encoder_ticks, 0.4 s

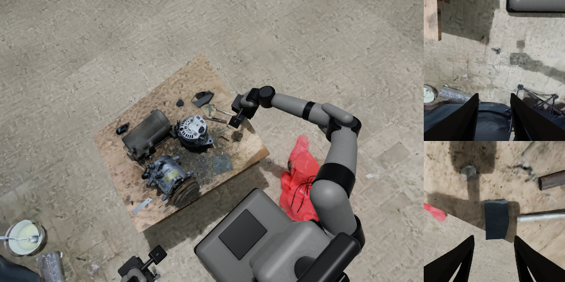R joints -40 58 -48 -85 -23 -3 -68, 468 -337 43, 1 0 -100, 96 29 1, 46. L joints -74 100 -91 -124 -4 14 -56, 259 361 159, 1 0 -100, -100 -1 -1, 37. Camera 196 99 1160, 23 -21 -95, -68 -73 0
1592,2713,1498,1083,1782,2009,1278,46,1207,3181,1018,638,2008,2209,1407,37

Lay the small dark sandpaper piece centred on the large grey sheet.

1598,2700,1501,1092,1786,2035,1282,46,1207,3181,1018,638,2008,2209,1407,38
